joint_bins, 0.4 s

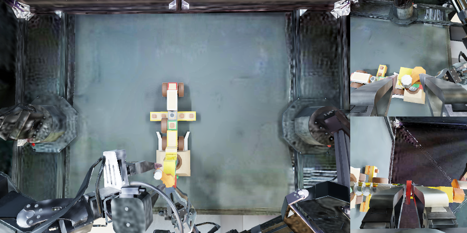R joints 42 45 -20 -83 100 23, -174 23 171, 86 51 -4, 1 7 100, 6. L joints -26 -10 10 30 53 -45, -111 43 295, 10 -71 -70, -99 -15 0, 33. Camera -1 1 700, 4 2 -100, 1 -100 -2

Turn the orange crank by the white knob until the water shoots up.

128 128 128 128 128 128 0 126 123 118 125 143 133 144
